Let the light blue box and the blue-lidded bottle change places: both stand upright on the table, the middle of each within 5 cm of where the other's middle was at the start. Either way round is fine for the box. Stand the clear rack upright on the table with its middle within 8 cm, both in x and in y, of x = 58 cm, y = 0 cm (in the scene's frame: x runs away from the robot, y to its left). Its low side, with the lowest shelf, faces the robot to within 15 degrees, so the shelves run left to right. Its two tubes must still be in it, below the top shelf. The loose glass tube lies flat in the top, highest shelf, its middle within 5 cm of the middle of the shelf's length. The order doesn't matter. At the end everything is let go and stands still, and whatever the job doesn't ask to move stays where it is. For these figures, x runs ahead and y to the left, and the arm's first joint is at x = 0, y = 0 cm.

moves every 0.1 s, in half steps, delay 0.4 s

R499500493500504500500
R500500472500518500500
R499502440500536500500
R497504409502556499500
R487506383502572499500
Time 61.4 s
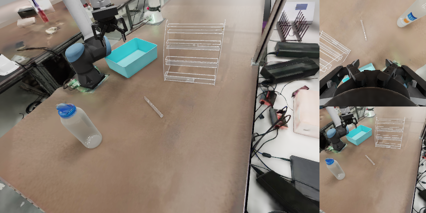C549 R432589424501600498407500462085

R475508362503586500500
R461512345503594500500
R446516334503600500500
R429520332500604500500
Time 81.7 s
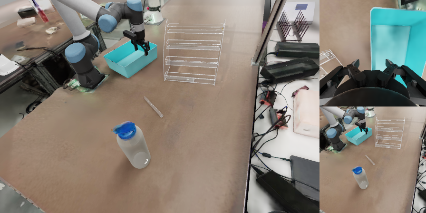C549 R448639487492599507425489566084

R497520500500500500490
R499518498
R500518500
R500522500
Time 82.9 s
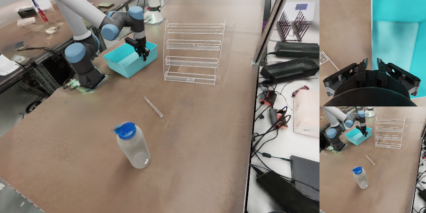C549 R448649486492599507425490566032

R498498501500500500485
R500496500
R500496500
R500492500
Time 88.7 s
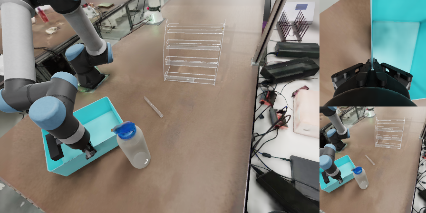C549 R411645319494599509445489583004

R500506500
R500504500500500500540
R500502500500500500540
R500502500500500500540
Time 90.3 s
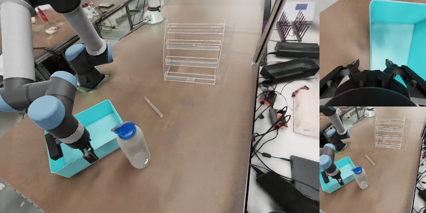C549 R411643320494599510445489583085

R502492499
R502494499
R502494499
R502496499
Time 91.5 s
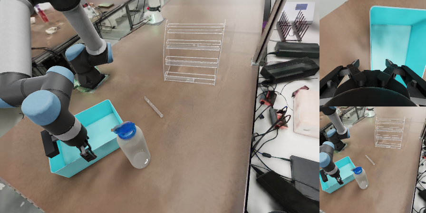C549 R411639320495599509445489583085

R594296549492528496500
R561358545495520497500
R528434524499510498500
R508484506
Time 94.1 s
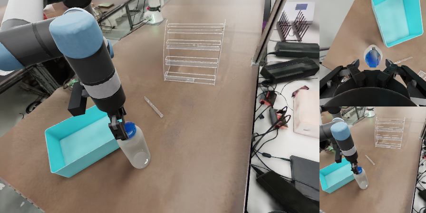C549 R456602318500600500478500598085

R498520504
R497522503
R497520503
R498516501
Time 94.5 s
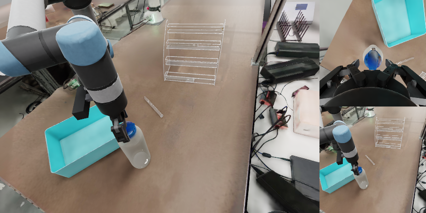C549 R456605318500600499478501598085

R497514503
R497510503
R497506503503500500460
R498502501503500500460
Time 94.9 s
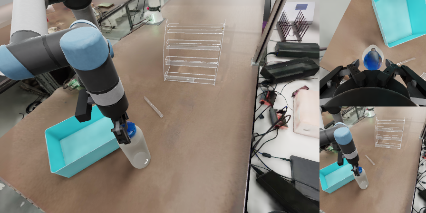C549 R456608318500600499478501598085

R498502501501500502460
R498500501500500500460
R498498501500500500460
R498498501500500500460
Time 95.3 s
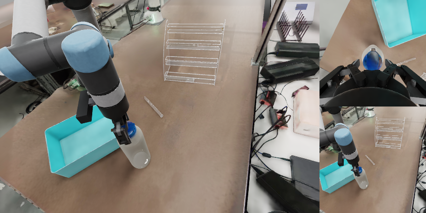C549 R456609318500600500478500598076

R498494501501500502460
R498490501
R500480503
R500472500
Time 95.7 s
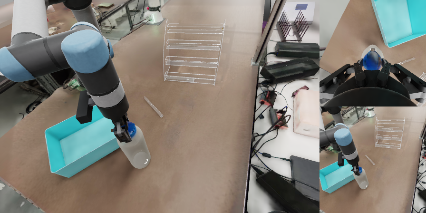C549 R456609318500600500478500598058

R502466499
R502476499
R500486500
R500490500
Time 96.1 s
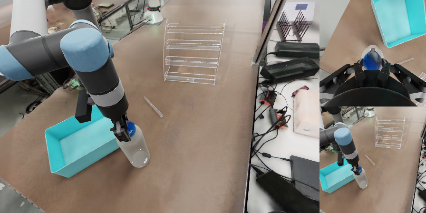C549 R456607319499600501478499598058

R500490500
R500494500
hold
hold
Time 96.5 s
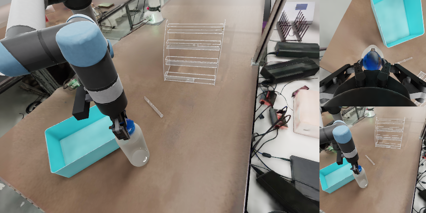C549 R456605318499600501478499598058

hold
hold
R511494522
R542480585
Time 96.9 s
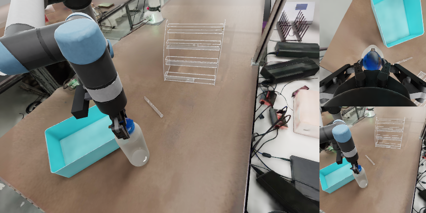C549 R456604318500600501478499598058

R578464677
R596454770
R562470698
R546474738
R522480797
R516482761
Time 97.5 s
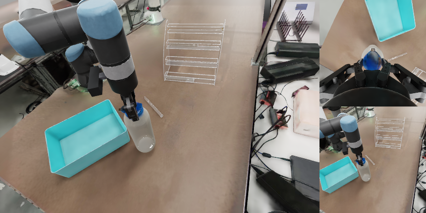C549 R465599339500600500478500598058

R479494761
R441512784
R444512751
R420524713
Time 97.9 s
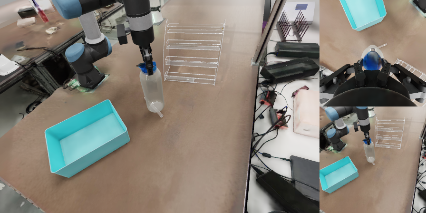C549 R473594387500600500478500598058

R397538704
R408534677
R415534629
R420536604
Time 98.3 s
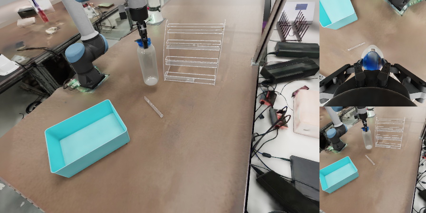C549 R465595432500600500478500598058

R419536602
R465518542
R492508509
R498504501
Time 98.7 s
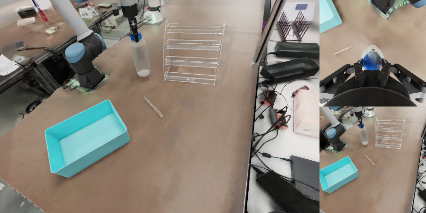C549 R448600461500600500478500598058

R498504501
R498504501
R498504501
hold
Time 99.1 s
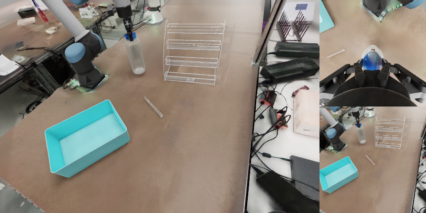C549 R441603470500600500478500598059

hold
R497502518
R486502561
R469502615
R447502652
R428502657
R425502634
R441502589
R471500540
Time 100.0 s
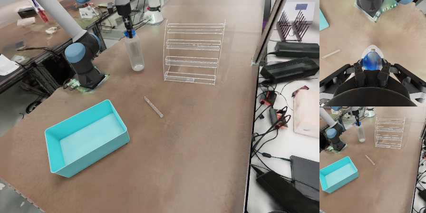C549 R438604483500600500478500598059

R491500511
hold
hold
hold
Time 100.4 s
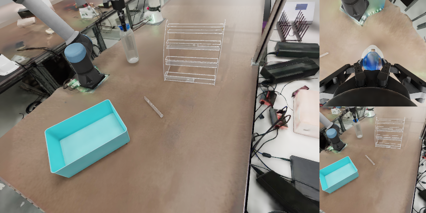C549 R426604505500600500478500598059

R499512498
R500524500
R500520500
R500512500
R500508500
R500508500
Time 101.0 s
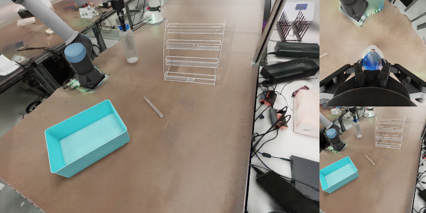C549 R426605506500600500478500598059

R500506500
R500504500500500500527
R500502500499500498527
R500502500499500498527
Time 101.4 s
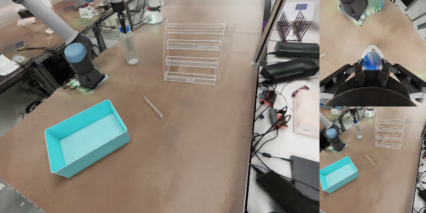C549 R426608506500600500478500598059

R500502500500500500520
R500498500500500500509
R500494500
R502482499
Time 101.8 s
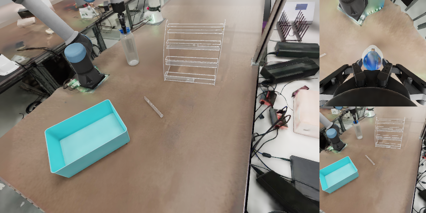C549 R426608506500600500478500598071

R502472499
R503464500
R501462502
R503462500
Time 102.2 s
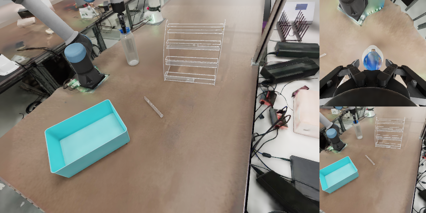C549 R425608506500600500478500598085

R502472499
R502474499
R500470500
R503462500
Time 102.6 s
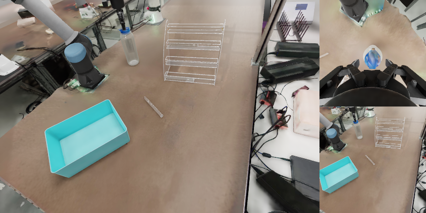C549 R426602506500600500478500598085

R503462500
R503462500
R500474500
R500486500
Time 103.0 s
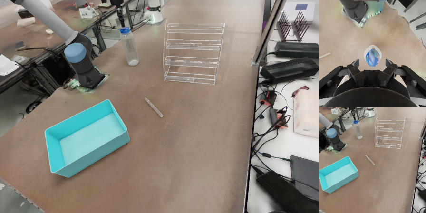C549 R425598506500600500478500598085

R500494500
R502496499
R502496499
hold
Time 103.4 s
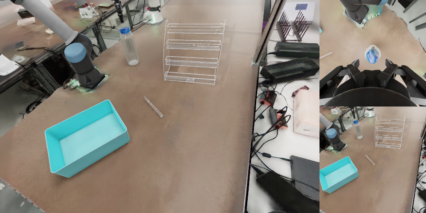C549 R426593506500600500478500598085

hold
R512500495500502500500
R540506479500512500500
R582516455500524500500
R622528421500538500500
R651542384500546500500
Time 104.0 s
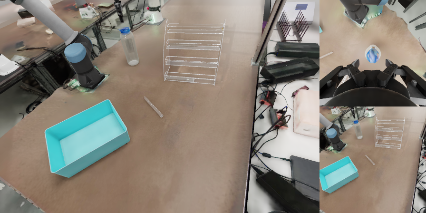C549 R426592506500600500478500598085

R666556343500556500500
R666570300500562500500
R651582263500566500500
R627594234500568500500
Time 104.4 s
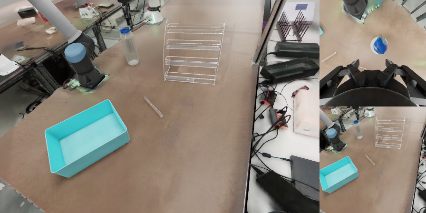C549 R441595496500600500495500600085

R571564323500542500500
R546570315500542500500
R528580291500546500500
R519610221500562500500
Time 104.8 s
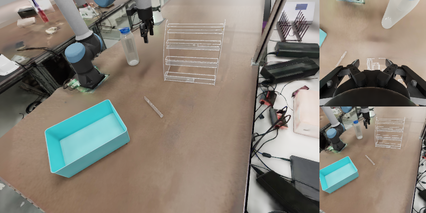C549 R470608459500600500533500594085

R489602251500554500500
R471590292500546500500
R467572342500534500500
R476546403502522499500
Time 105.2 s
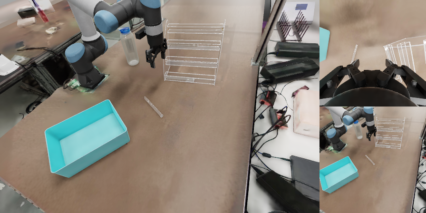C549 R480623420500600500560500580085

R487522456502510499500
R495506488
hold
hold
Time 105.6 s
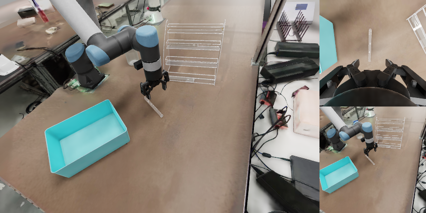C549 R475638384500600500579500561085

hold
R500514500
R500526500
R500534500
R498534501
R500534503
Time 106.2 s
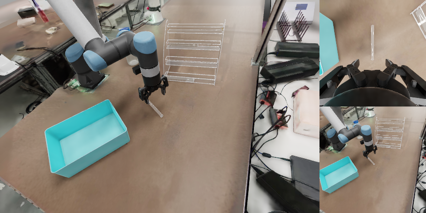C549 R474639381501600500581500558085

R498536504
R498536504
R498536504
R498536504
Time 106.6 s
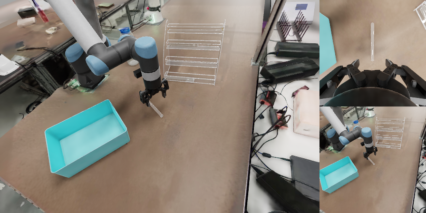C549 R475644380501600500581500558085

R497536503
R498536504
R498534504501502502500
R498524504
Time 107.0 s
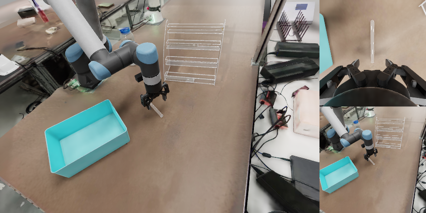C549 R475650380501600500581499558085

R498522504501500502460
R498522504501500502460
R498526504501500502460
R497524505500500500473
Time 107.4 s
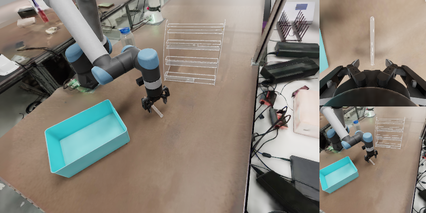C549 R475656380501600500582500558085

R497522505500498500488
R497520505
R498518504
R498514504
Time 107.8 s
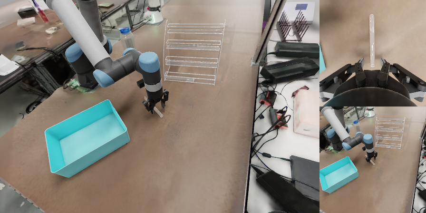C549 R475659380500600500582500557049

R498512504
R498512504
R498512504
R497510505
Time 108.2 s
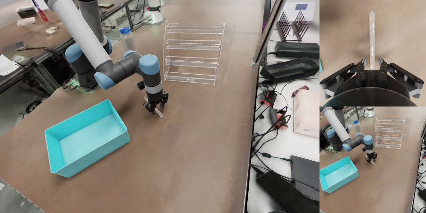C549 R475662380501600500582500558042

R497508505
R497504505501500502460
R498502504501500502460
R498500504501500502460
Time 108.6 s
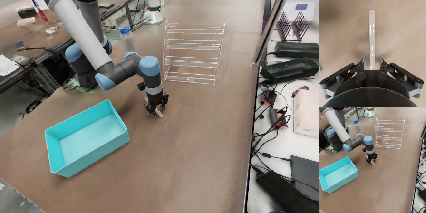C549 R475663380501600500582500558042

R500500503500500500475
R500498503500500500484
R500498503500500500483
R500494503500500500483
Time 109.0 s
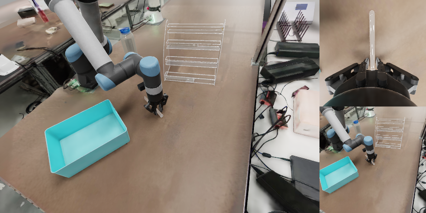C549 R475663381500600500582500558021

R500490500
R500480500
R500474500
R500480500
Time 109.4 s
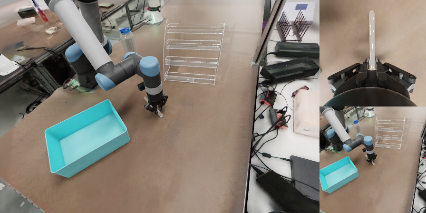C549 R475663381500600500582500557017

R502490499
hold
hold
hold
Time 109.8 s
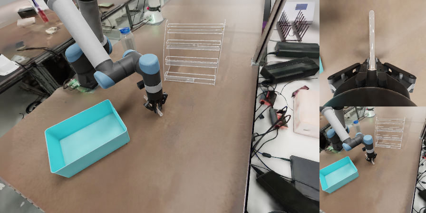C549 R474660381500600500582500557017

hold
R513492503500498500490
R543472511497492500490
R590444529495482497490
R635414551493474495490
R669386583492468494490
R686362618491464492490
